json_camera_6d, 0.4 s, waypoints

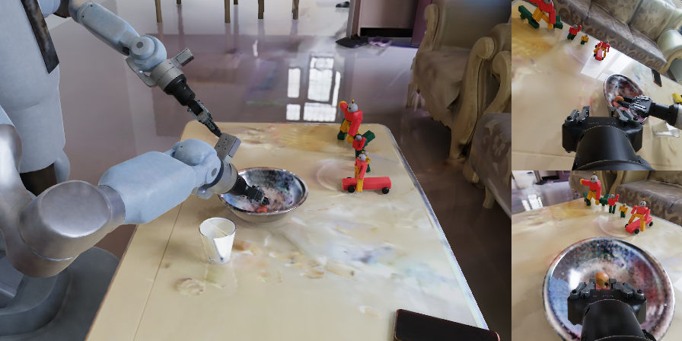R 17 75 1182, 48 32 82, 77 31 -56, 28. L -95 -94 1269, 66 75 3, 0 4 -100, 40. Camera 656, 0 -88 -48
{"right": {"position": [0.017, 0.075, 1.182], "rotation": [0.433, -0.896, 0.095, 0.766, 0.311, -0.563], "gripper": 0.028}, "left": {"position": [-0.095, -0.094, 1.269], "rotation": [0.752, -0.659, -0.024, 0.001, 0.036, -0.999], "gripper": 0.040}}

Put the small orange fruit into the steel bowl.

{"right": {"position": [0.019, 0.075, 1.181], "rotation": [0.431, -0.898, 0.090, 0.765, 0.310, -0.564], "gripper": 0.025}, "left": {"position": [-0.095, -0.094, 1.269], "rotation": [0.752, -0.659, -0.023, 0.001, 0.035, -0.999], "gripper": 0.040}}
